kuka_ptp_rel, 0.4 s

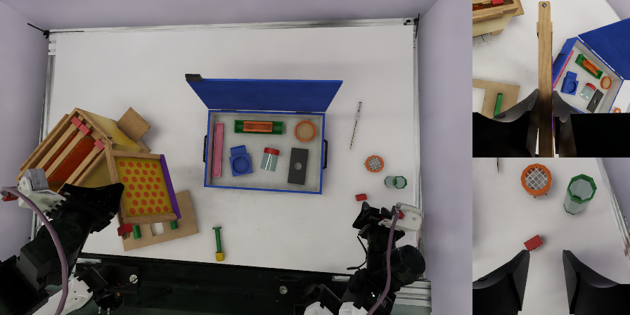R joints -39 56 24 -5 -22 -14, 248 -442 76, 80 -18 -57, -25 -97 -3, 40. L joints -42 79 96 -68 -32 -72, 286 134 317, 75 5 -66, 46 -76 46, 14. Camera 327 -194 896, 5 13 -99, 4 -99 -13

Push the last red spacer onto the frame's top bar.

R: PTP_REL {A1 -6.88, A2 10.14, A3 4.34, A4 -5.73, A5 -15.66, A6 -19.32}
R: GRIP(39.9)
L: GRIP(0.0)
